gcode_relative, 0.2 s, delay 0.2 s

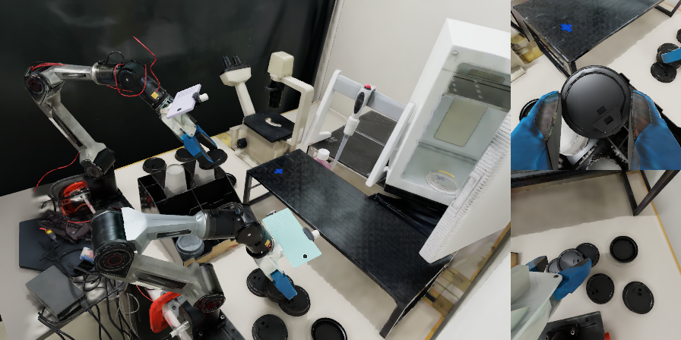R 206 -343 72, 54 -16 -83, -28 -96 1, 96. L 232 25 241, 51 -54 -67, -70 -71 3, 76. Camera -299 -654 847, 59 54 -60, 74 -67 12

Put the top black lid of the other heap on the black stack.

T1 G91 G1 X0.0 Y0.0 Z0.0 A0.0 B0.0 C0.0 S95.7
T2 G91 G1 X-2.0 Y-27.6 Z-44.3 A5.2 B3.3 C-1.9 S71.0
